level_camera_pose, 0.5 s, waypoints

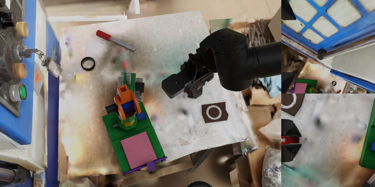R 157 1026 414, -1 100 0, -57 0 82, 16. L -209 511 -73, -32 84 44, 81 0 59, 108. Camera 1039, 0 93 37, 100 0 0
R539756353499600500443500582016 L448628232468584544581500559108

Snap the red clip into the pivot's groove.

R539756353499600500443500582000
